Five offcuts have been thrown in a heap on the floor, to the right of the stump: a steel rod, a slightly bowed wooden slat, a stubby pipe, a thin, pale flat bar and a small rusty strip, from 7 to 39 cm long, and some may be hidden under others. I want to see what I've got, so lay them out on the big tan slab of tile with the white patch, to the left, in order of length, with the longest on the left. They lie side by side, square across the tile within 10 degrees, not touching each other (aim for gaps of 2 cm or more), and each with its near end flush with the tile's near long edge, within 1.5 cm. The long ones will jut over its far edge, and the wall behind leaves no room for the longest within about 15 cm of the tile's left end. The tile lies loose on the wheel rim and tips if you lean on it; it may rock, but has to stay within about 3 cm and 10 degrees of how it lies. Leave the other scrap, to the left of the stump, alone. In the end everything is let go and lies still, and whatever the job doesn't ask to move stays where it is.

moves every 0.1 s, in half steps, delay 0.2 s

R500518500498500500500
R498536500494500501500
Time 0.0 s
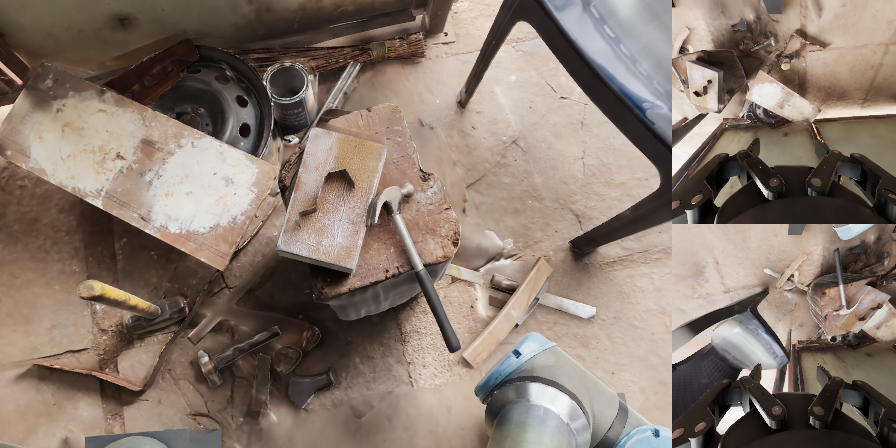C575 R593620314498587550400500494088 L391625300495588547401499490088

R496578501490502500500
R496606503486502498500
R496640503482502499500
R496650503478502500500
R494660503478502500500
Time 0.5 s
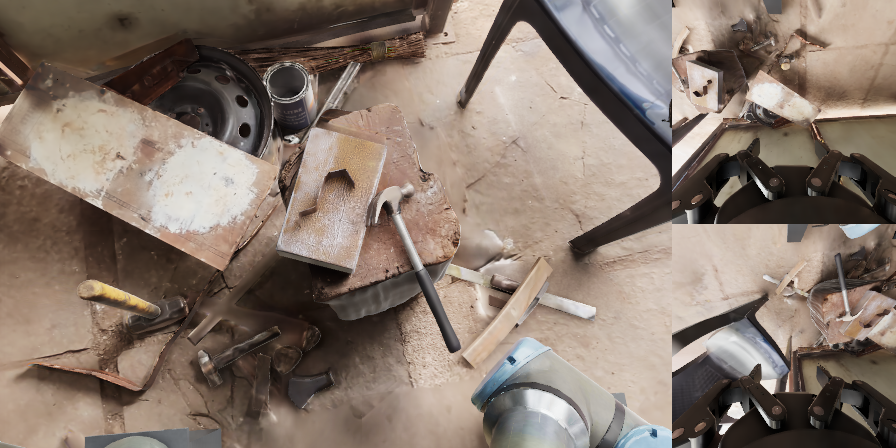C575 R592635314498590544400500495088 L391625300495588547401499490088

R494658503478502500500
R494658503478502500500
R494658501478504500500
R492660501478504500500
R494660501478504500500
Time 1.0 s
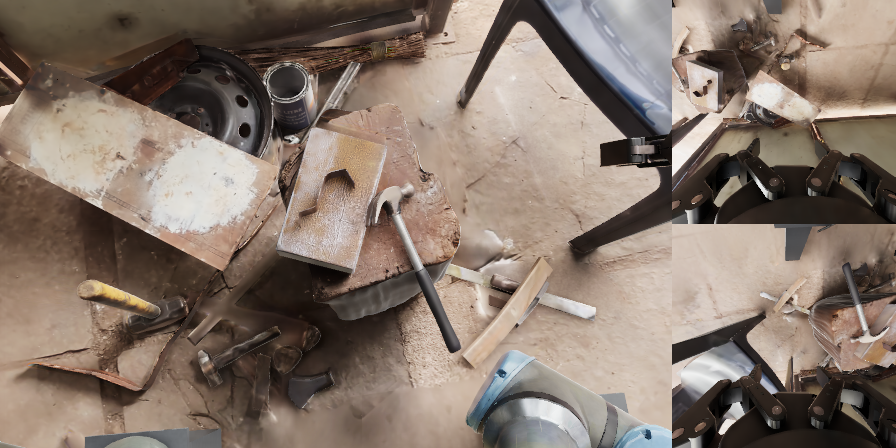C575 R591671315499596527400500497088 L391625300495588547401499490088

R494658503477502498500
R494658501477502498500
R492658501477502498500
R494658501478504500500
R494648501480502499500
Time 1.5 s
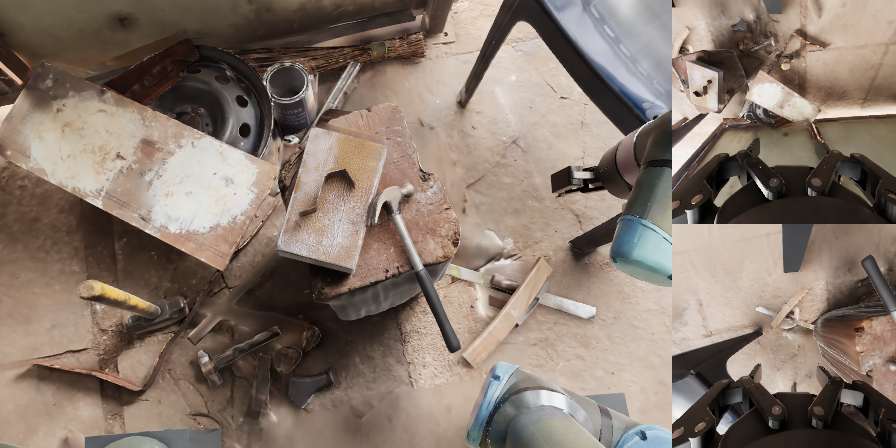C575 R590707315501600510400501499088 L391625300495588547401499490088

R496634501482502499500
R496598501486502498500
R498570502490502500500
R498530502
R498512502
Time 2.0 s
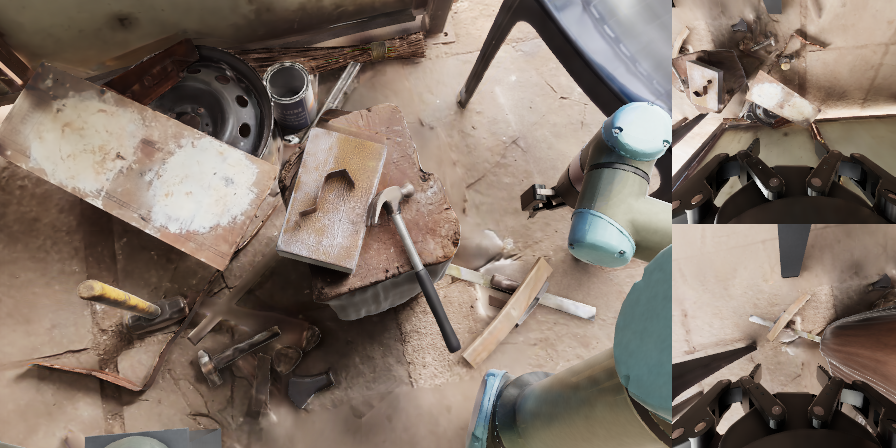C575 R589737315502600495400502501088 L391625300495588547401499490088

hold
hold
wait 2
R504512487499506506483
R508526472500512514483
R516556438497526531485
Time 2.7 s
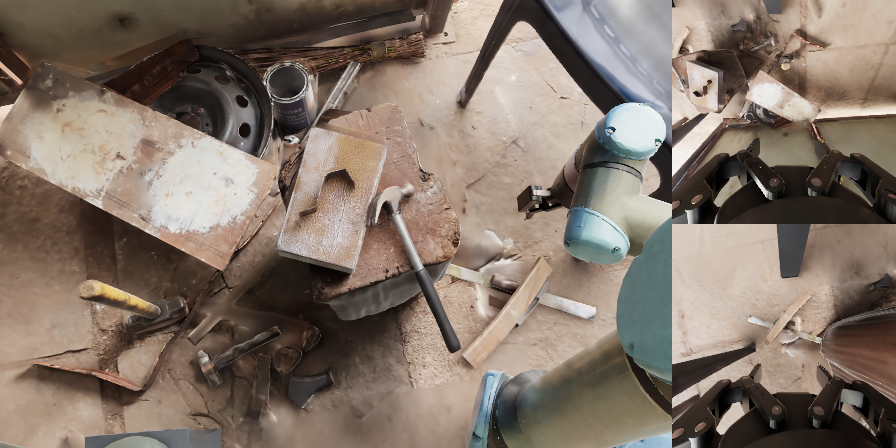C575 R589740315501600494400501502087 L391625300495588547401499490088

R523578417497534543500
R527600394491544554500
R526608388490546559500
R520616387485544557500
R514620388485542553500
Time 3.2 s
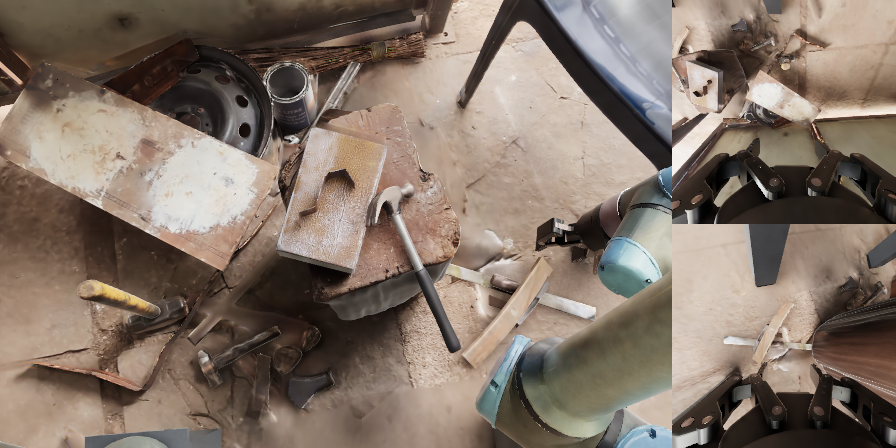C575 R593755299471595494407473526071 L391625300495588547401499490088

R500630401485534543500
R489636411488532535500
R474638440495522517500
R467632461499516506500
R469600485504508497500
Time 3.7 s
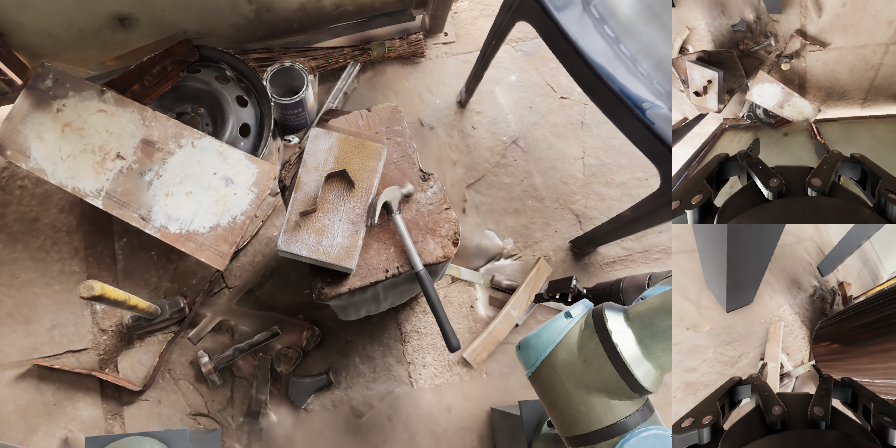C575 R594784277438578498433449554071 L391625300495588547401499490088

R477570494
R488532500
R494514501
hold
hold
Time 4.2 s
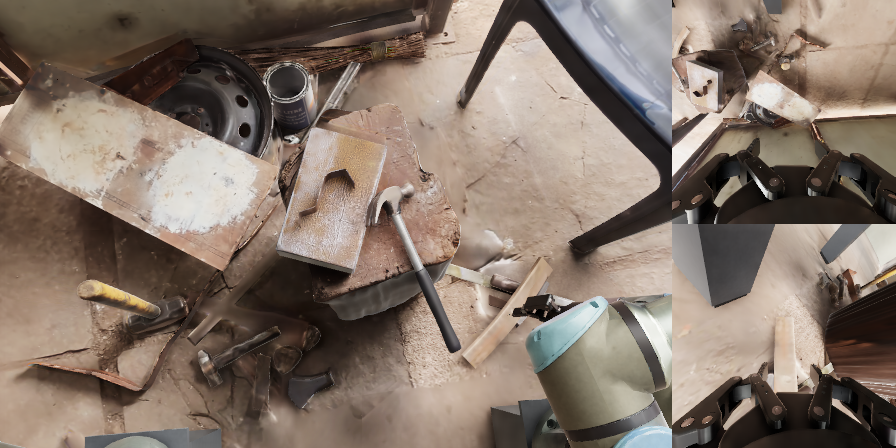C575 R589802273438578503437448557071 L391625300495588547401499490088

R498506500
R494510499502498500500
R486524498
R478532500502496500500
R470540501
R468542501
R472536501
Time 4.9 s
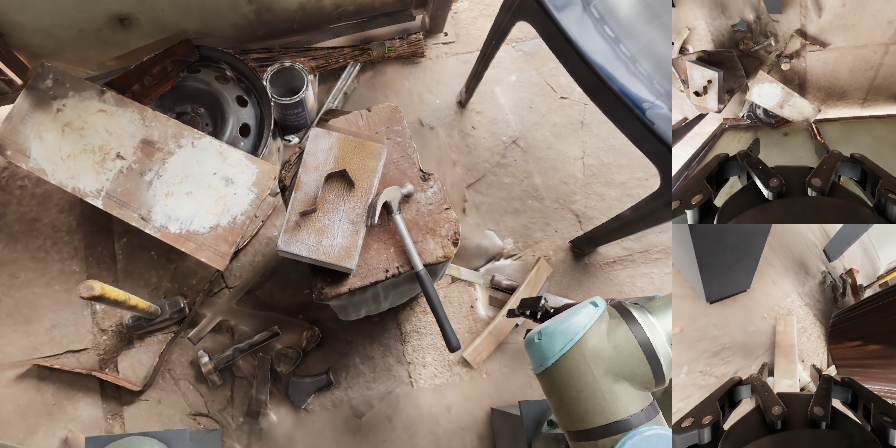C575 R586807273438578503436447556071 L391625300495588547401499490088

R478528500
R484518501
R486514500
R492508501
R496504501
